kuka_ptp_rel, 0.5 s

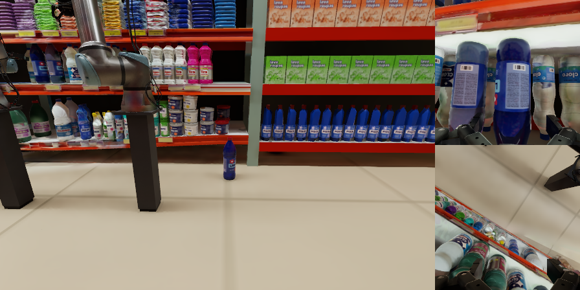R joints 131 -74 61 -85 -91 8, 400 159 907, 11 7 -99, -54 84 0, 88. L joints 118 -68 133 -232 -129 8, 500 576 750, 96 -20 -18, 20 98 -1, 87. Camera -962 -732 644, 95 3 -30, 3 -100 0

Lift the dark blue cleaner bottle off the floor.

R: PTP_REL {A1 -13.00, A2 -8.08, A3 16.66, A4 -6.08, A5 1.22, A6 -6.73}
L: GRIP(87.6)
